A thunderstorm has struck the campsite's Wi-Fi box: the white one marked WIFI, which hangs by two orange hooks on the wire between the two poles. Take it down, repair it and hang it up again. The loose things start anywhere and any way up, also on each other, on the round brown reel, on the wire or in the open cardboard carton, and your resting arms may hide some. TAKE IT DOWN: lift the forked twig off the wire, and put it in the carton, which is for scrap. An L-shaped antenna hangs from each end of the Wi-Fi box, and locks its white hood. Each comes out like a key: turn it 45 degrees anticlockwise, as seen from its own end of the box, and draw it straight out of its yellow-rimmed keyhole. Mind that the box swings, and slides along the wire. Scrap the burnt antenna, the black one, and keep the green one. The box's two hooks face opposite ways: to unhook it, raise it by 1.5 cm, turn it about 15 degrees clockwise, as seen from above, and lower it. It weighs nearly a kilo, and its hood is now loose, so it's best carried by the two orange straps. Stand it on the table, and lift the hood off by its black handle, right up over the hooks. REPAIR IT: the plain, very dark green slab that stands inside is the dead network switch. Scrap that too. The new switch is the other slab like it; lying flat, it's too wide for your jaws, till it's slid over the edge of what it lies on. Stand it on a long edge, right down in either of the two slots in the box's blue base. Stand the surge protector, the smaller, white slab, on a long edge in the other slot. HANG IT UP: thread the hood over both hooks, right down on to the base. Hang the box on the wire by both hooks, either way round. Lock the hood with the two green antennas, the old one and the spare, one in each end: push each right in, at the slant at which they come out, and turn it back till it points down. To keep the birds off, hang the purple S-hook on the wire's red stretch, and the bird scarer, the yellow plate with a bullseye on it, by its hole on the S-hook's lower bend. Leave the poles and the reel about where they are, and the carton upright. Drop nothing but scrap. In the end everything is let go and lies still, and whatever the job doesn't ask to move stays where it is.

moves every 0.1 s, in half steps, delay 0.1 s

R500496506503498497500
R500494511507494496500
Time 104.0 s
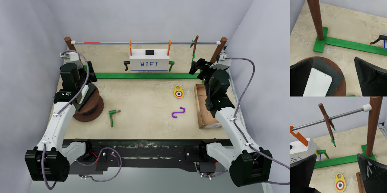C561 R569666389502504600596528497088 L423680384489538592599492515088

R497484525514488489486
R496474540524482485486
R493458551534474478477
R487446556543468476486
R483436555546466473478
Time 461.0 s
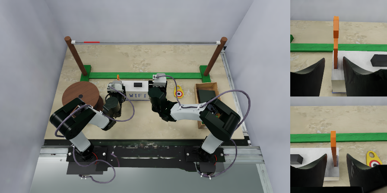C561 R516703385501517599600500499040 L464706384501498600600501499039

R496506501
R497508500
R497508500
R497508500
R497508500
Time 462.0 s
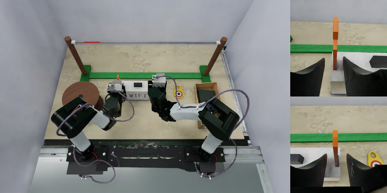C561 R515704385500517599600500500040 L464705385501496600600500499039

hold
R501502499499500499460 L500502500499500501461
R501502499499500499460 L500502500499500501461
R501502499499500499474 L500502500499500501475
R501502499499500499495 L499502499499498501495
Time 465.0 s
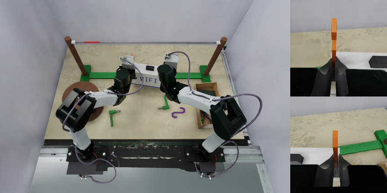C561 R533692402517525595599499483006 L482695411519505598598499482006

R502440548516510502495 L500434564517510500494
R499438542516510502495 L499432559517510500494
R499436534516510502495 L496430548517508500494
R499434531518512502495 L495428544520508500494
R499434528518510502495 L495428541520506500494
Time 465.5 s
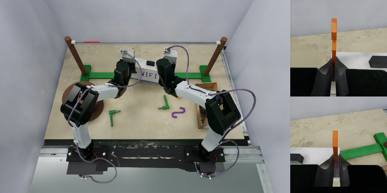C561 R533692409521526594598498478006 L483694421524506597597498476006

R499430525517510503495 L493422537520506500494
R501422524517510503495 L495414535520506500494
R500418520517508503495 L494410528520504500494
R501420513518508505495 L494410520520502500494
R501428510518506505495 L493420513520500500494
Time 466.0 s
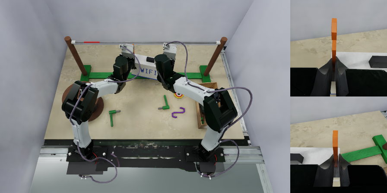C561 R533689412524526594597497476006 L484692425527506596596497473006

R500434508518506505495 L493426510520500500494
R498434507518504505495 L491426508520500500494
R500434508520504503495 L491424508521500502494
R500434508520504503495 L490424510521500502494
R498434507520504503495 L490424510521500502494
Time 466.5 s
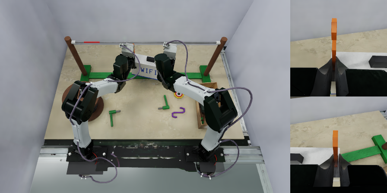C561 R533689412524526593597497476006 L484692425527507596596497473006

R498434507520504503495 L490424510521500502494
R500434508520504503495 L490424510521500502494
R498442507517504503495 L491434508518500502494
R500452506514504503495 L494442508516500502494
R500456506514502503495 L496448507516500502494
R503462506513502502495 L497452508514498500494
R504464507513502502495 L498452510516498502494
R504466507514500503495 L500454511516500502494
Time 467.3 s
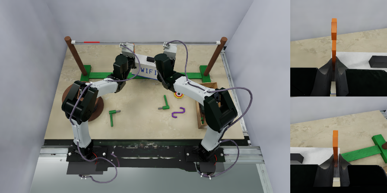C561 R533689412525526593597497475006 L484692425527507596596497473006

R503456509517500503495 L501442513518500502494
R501446510520500503495 L501430513520500503494
R501434510520500503495 L498416513523498503494
R500422508521500502495 L497406511523498503494
R500414506518500502495 L497402508521498502494
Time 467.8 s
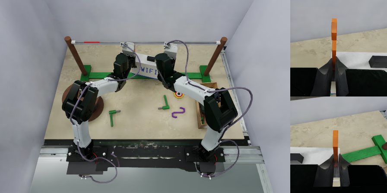C561 R534689413525526593597498475006 L484691426528508596596499472006

R500408506518500502495 L498396507523500501494
R501406504518500502495 L497394506523500501494
R500408503518500502495 L496396501523500501494
R500412500518500502495 L494402500524498499494
R500416500518500502495 L493406498524498499494
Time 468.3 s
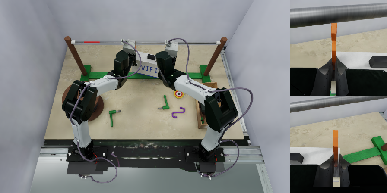C561 R534687414525526593597498474006 L485689427528509596596499472006

R500418500518500502495 L493408498524498499494
R499418499518500502495 L493406498524498499494
R497418500518500502495 L493406498524498499494
R499418499520500500495 L493406498524498499494
R500418500520500500495 L493406498524498499494
R499418501520500500495 L493406498524498499494
R499418499518500502495 L493408498524498499494
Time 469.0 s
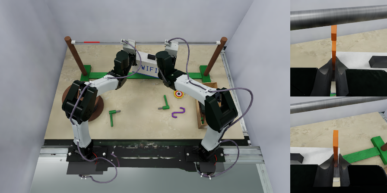C561 R534686414525526593597498474006 L485688427528509596596499472006

R499418499518500502495 L494414497523498498494
R500424497517500500495 L494424497521500496494
R502432496516500499495 L499436499517500495494
R504436496514500498495 L501440499517502495494
R504436496514500498495 L501442499516502493494
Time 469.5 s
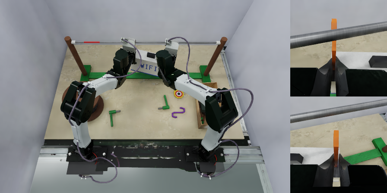C561 R533684414525524594597500475006 L484685427527507596596502473006

R504436496514500498495 L501442499516502493494
R504436496514500498495 L501442499516502493494
R504436496514500498495 L501442499516500493494
R504438496514500498495 L501444499516500493494
R504446496511500497495 L500450497514500495494
R503460497509502497495 L500462500513500496494
R501474499507502499495 L499476501510500496494
R503480500 L500482503509500497494
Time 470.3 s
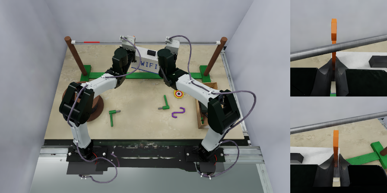C561 R534679414524520595597500476006 L484680427528503596596502472006

R503482500 L500484503509500497494
R503482500 L500484503509500497494
R503482500 L500484503509500497494
R501482499 L500484503509500497494
R503482500 L499484501509500497494
R503484500 L499486501507500496494
R501484499 L500486500506500497494
R501486499 L499488501506500497494
R501486499 L499488501506500497494
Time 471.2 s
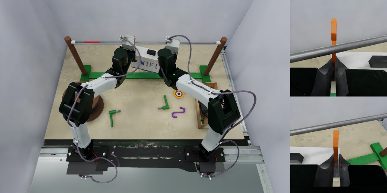C561 R534678414524519595597500476006 L484679427527502596596502472006

R501486499 L500488500506500497494
R501488499 L499488501506500497494
R501488499 L500490500
R501488499 L500490500
R501490499 L499490501
R501490499 L500492500
R501490499 L499492501
R501490499 L499492501
R501490499 L500492500
R501490499 L500492500
R501492499 L500492500
R501492499 L499492501
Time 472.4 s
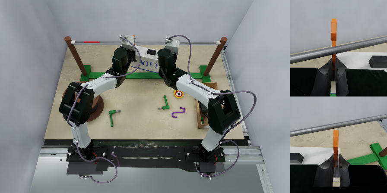C561 R534677414524519595597500475006 L485678427528501596596502472006

R500494500 L499494501
R500494500 L499494501
R500496500 L499496501
R500496500 L497496500
R500496500 L499496501
L499496501
L497496500
L497496500
L497496500
L499496501
L497496500
L497498500
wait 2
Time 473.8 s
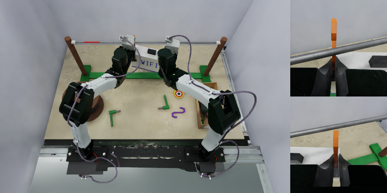C561 R534676414525518595597500475006 L485678427528500596596502472006

hold
hold
hold
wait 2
L497504500
L497504500
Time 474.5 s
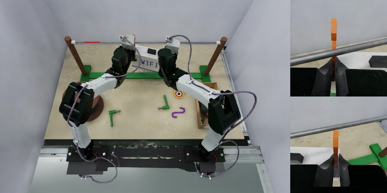C561 R534676414525517595597500475006 L485677427528499596596502472006

R500502503497498500495 L496504498499496499494
R500502506499494499495 L494506497499494499494
R500502511497490497495 L493508493497488497494
R500502517494484494495 L490512490496482496494
R495502521496476493495 L488512484494478494494
R494502522496472493495 L485514481494474494494
R493504515496476493495 L485512484493478496494
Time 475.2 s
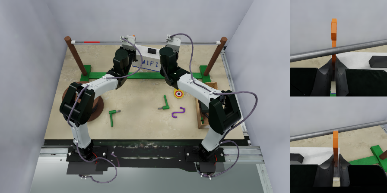C561 R534675416520518596598500480006 L484677426521498598598501479006

R491504517497474494495 L488512484494478497494
R492508518497474494495 L486514483494478497494
R491510520497474494495 L486516483494478497494
R490514518497472494495 L486518480494476497494
R490516518497470494495 L488520478493476498494
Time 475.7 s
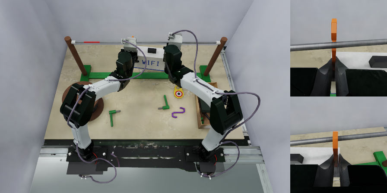C561 R534675419510518598600499490006 L484677424511497599599500489006

R490516518499472493495 L488520481493476498494
R490518515499474496495 L489520483493480498494
R490522512499478496495 L490522484494482500494
R490522510499482496495 L492522488494486500494
R491522505499486496495 L492522491494490500494
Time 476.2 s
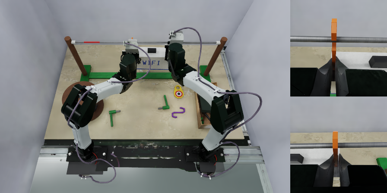C561 R534674421500518598600499500006 L483676421501497600600499499006

R491524503499488496495 L493522496493492501494
R493526501499490496495 L493524496493494501494
R493526501496490496495 L493524496493494501494
R494528500496492496495 L494526497493496501494
R496528501496492496495 L494526497492496500494
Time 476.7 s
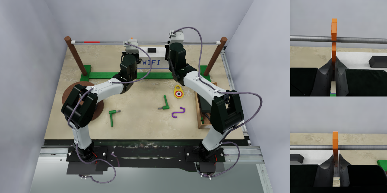C561 R534674422499517598600499501006 L483676421500496600600499500006

R496528501496492496495 L494526497492496500494
R496528501496492496495 L494526497492496500494
R496528501496492496495 L494526497492496500494
R496528501496492496495 L494526497492496500494
R494528500496492496495 L494526497492496500494
R496526501496494496495 L494524497493496501494
R497520500499496496495 L496520498493498501494
R497516500499496496495 L496516501494498500494
R497516500 L496514501
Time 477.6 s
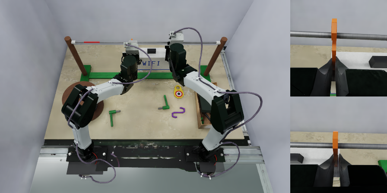C561 R534675421497518598600499503006 L483677420499497600600499501006

R497514500 L496514501
R499514501 L496512501
R499514501 L496512501
R499514501 L496514501
R499514501 L497512503
R499514501 L497512503
R499512501 L499512501
R499512501 L497512503
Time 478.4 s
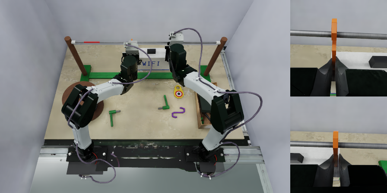C561 R534676422496518598600498504006 L483678420499497600600500501006

R499510501 L497510503
R500510500 L499512501
R500512500 L499512501
R500512500 L497514503
R500520500494502497495 L497520503
R501524499494502497495 L498526504496500498494
R501534499494504497495 L498536504
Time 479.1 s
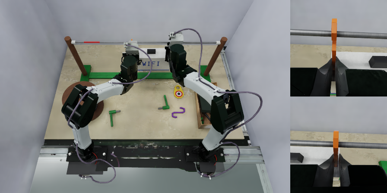C561 R533676422496518598600498505006 L483678420499498600600500501006

R501542499494504497495 L498542507496502498494
R501538499496504498495 L500538508
R503540500494506497495 L500542508
R504544499492506497495 L501546510494504497494
R506540500492508497495 L501544510493504496494
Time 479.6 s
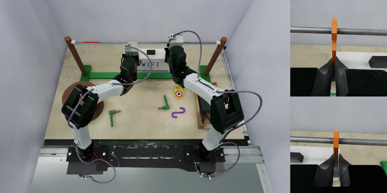C561 R533677421495516599600499506007 L482679420499497600600501501006

R508536500490508496495 L503542509493504496494
R508532500490508496495 L503538509493504496494
R508528500490508496495 L503534509493504496494
R508526500490508496495 L503530509493504496494
R508522500490508496495 L503528509493504496494
R508522500490508496495 L503528509493504496494
R508520500490508496495 L503526509493504496494
R508520500490508496495 L503526509493504496495
R508520500490508496495 L503526509493504496494
R508520500490508496495 L503526509493504496494
R508520500490508496495 L503526509493504496495
R508520500490508496495 L503526509493502496494
R508520500492506497495 L504524507494502497494
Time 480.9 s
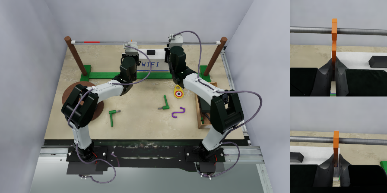C561 R533677421496517598600498505007 L482679420500497600600500500006

R504520502493504498495 L503522506
R504522502493504498495 L503520506
R504520502493504498495 L503520506
R504520502493504498495 L503520506
R504520502493502498495 L503520506
R503520503494502500495 L501520504
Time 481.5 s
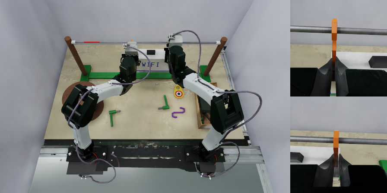C561 R533677421496517598600497504007 L482679420500497600600499500006

R503520503494502500495 L501520504
R503522503494502500495 L501520504
R503522503494502500495 L501520504
R503522503494502500495 L501520504
R503520503494502500495 L501518504
R504522502494502500495 L501518504
R503520503494502500495 L501518504
R503520503494502500495 L501518504
R501520501494502500495 L501518504
R503520503494502500495 L501518504
R501520501494502500495 L501518504
R503520500494502500495 L501518504
R503520503494502500495 L501518504
R501520501493502501495 L504522502494500500494
R501520501494504503495 L506524500494502503494
R501518501494504503495 L510532496491502505494
R500518503494504506495 L514538492490504510494
R500518503494504506531 L517542489488504511494
R500518503494504506531 L519546488488506511494
R500516494494504506527 L519544488488506511530
R498510486496502507500 L519544488488506511530
R497500465498500507500 L517544481488506511526
R497490442498500507500 L516550471484504515500
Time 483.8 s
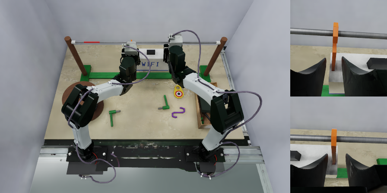C561 R534678420499519598600495502036 L482677421500494600600496500035

R498486422498496504500 L511548448484504518500
R494486412497492503500 L509542425484504518500
R492506419490484496500 L498520411483506519500
R492532430482480487500 L494488406481510518500
R490560440472472477500 L476472423474514525500
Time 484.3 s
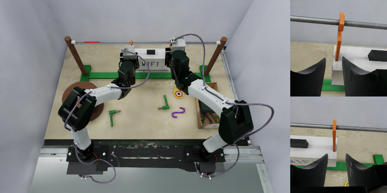C561 R536672408496518598600493505036 L480676413499494600600494501035

R482576443465464472500 L463480438462516533500
R476584443464458471500 L471514455457518539500
R477584441463456469500 L481538471455518540500
R482582440464454471500 L502558479460518536500
R482580437464454471500 L518570478464518532500
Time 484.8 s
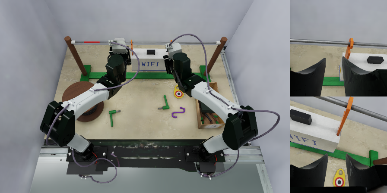C561 R533680400482536592593477527036 L471663408500501600600498500035

R483576439464454471500 L522562476471516528500
R486574439464456471500 L520550478475514523500
R487572440464458471500 L519542479480514522500
R487566440464458474500 L519538479481514521500
R484558443464458474500 L519536479483512519500
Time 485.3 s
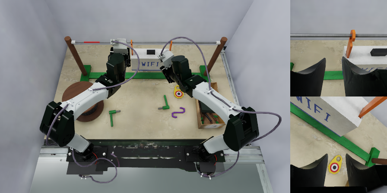C561 R533691391473557577578465553036 L472667407502507600600502497035

R483556444465458475500 L517534481483512519500
R481560446464460474500 L517534481484512518500
R483570442462460472500 L517532481484512518500
R484572440461460471500 L517532481484512518500
R482570437461458471500 L517532481484512518500
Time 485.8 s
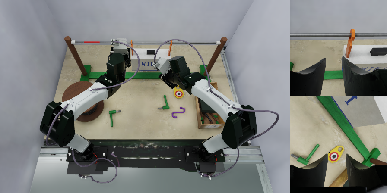C561 R533698385470574561557462573036 L472667407503507600600502497035

R480566436461458471500 L517532481484512518500
R482564434461458471500 L517532481484512518500
R483564433460460472500 L516532479484512518500
R487564432460460472500 L515530481485510517500
R487564432460462472500 L509524483488508517500
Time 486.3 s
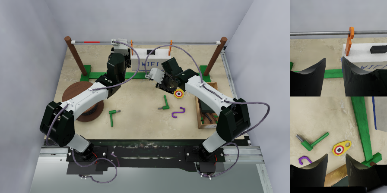C561 R531706377475588540529467590036 L472669407505510599600504495035

R490564429460462469500 L506520486490506515500
R490562429460462469500 L506518486491506514500
R493562429460464469500 L506518486491504514500
R497560431460466469505 L506518486491504514500
R500556434462470472505 L505518487491504514500
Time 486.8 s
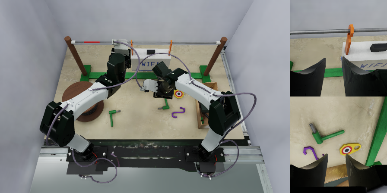C561 R529715370486597520502480598038 L472669406505510599600504495035

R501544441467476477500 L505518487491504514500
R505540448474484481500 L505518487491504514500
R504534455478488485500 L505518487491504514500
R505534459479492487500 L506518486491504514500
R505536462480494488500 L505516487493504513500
